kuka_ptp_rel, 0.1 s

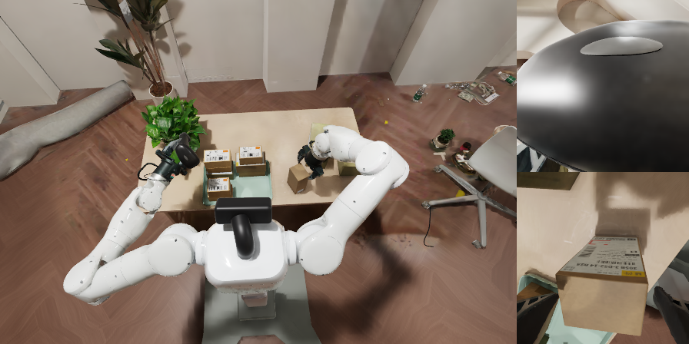R joints 41 -52 -75 -94 -139 15 -40, 428 -234 165, 7 27 -96, -88 -43 -18, 81. L joints 140 -25 -120 -123 -8 -16 7, 442 267 345, 89 -46 7, -22 -54 -81, 50. Camera -199 -46 1256, 49 1 -87, 0 -100 -2

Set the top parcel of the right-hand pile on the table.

R: PTP_REL {A1 -0.58, A2 -0.41, A3 0.46, A4 0.74, A5 0.26, A6 0.07, A7 -0.12}
R: GRIP(82.0)
L: GRIP(4.6)
